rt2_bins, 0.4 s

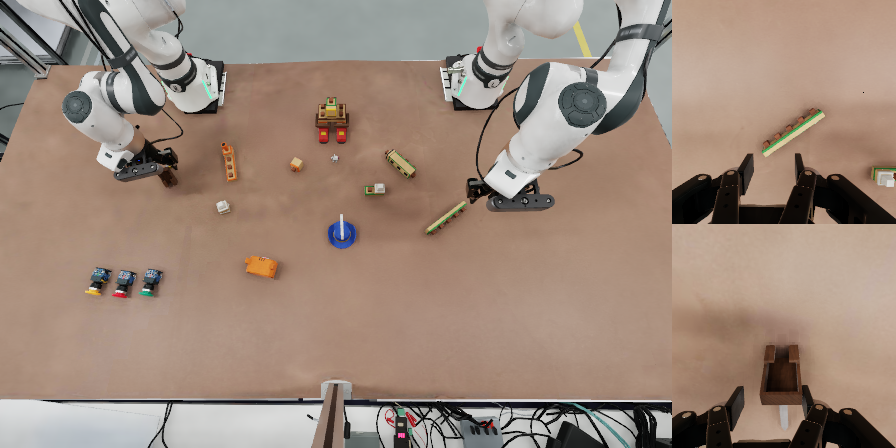R 316 -562 47, -11 0 -99, 26 -96 -3, 62. L 502 388 203, 0 -1 -100, 2 -100 1, 46. Camera 826 28 928, -33 -2 -94, 0 100 -2

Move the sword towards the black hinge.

0 128 128 128 129 127 128 194 128 128 128 128 128 128 125
